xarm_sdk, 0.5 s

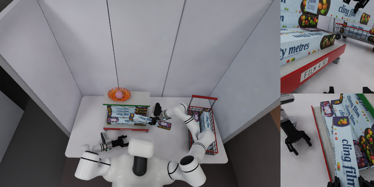R 387 -70 209, 14 48 -87, 98 -20 5, 37. L 286 103 37, 43 -84 -33, -84 -50 19, 62. Camera -151 11 1329, 57 1 -82, 5 -100 3
right.set_servo_cartesian([387.0, -69.5, 208.7, 176.7, -29.8, 79.9])
right.set_gripper_position(502)
left.set_servo_cartesian([286.0, 103.3, 36.8, 149.7, -67.5, -30.8])
left.set_gripper_position(850)

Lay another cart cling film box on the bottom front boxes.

right.set_servo_cartesian([415.1, 84.0, 210.4, 171.8, -29.8, 92.8])
right.set_gripper_position(372)
